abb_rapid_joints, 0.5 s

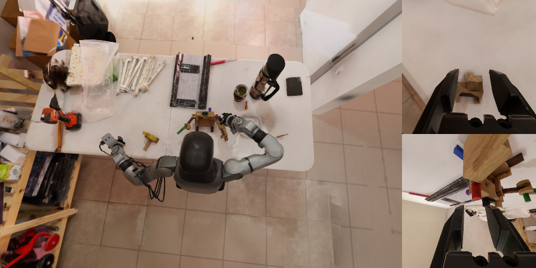R joints -86 -82 71 -26 -86 -37 4, 293 -81 165, 43 49 -75, -75 66 0, 28. L joints 20 51 52 17 -55 41 -4, 114 523 59, 51 53 -68, 72 -69 0, 42. Camera -8 -13 1044, 21 3 -98, 12 -99 -1
T_ROB_R: MoveAbsJ [-86.2,-81.9,70.9,-25.5,-86.1,-37.0,4.3], vmax, fine, tool0;
T_ROB_R: g_MoveTo 27.8;
T_ROB_L: MoveAbsJ [19.7,50.7,51.7,17.2,-55.5,40.8,-4.1], vmax, fine, tool0;
T_ROB_L: g_MoveTo 42.4;

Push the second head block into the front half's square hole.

T_ROB_R: g_MoveTo 28.1;
T_ROB_L: MoveAbsJ [14.0,53.1,46.1,27.2,-51.4,36.1,-7.9], vmax, fine, tool0;
T_ROB_L: g_MoveTo 41.9;
